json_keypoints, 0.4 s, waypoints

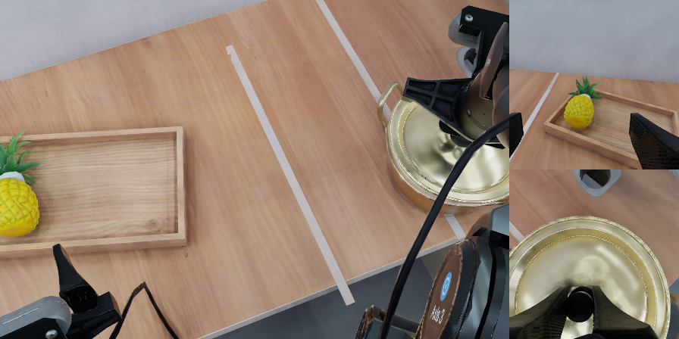R 205 -335 110, 28 -26 -92, -66 -75 1, 23. L 180 166 153, 96 7 -28, 9 -99 6, 92. Camera -30 8 654, 43 -16 -89, -34 -94 0
{"right": {"points": [171.2, -303.8, 221.2, 218.9, -319.2, 110.1, 190.6, -351.4, 110.7]}, "left": {"points": [64.7, 157.9, 186.4, 184.8, 110.6, 156.3, 174.5, 222.4, 150.0]}}

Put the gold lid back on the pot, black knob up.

{"right": {"points": [172.4, -304.6, 207.0, 217.7, -324.1, 96.4, 196.2, -348.3, 96.6]}, "left": {"points": [64.7, 157.8, 186.5, 184.8, 110.6, 156.5, 174.6, 222.3, 150.2]}}
